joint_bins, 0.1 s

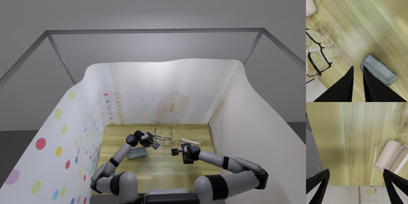R joints -54 73 -74 -141 -6 59 -57, 308 -181 223, 1 -1 -100, 100 -1 1, 89. L joints -17 44 -27 -127 -31 2 -94, 404 72 215, -7 -28 -96, -75 65 -13, 15. Camera -49 69 1277, 64 -2 -77, -3 -100 1

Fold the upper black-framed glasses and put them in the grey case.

128 128 128 128 128 128 128 253 124 115 124 138 122 146 131 46
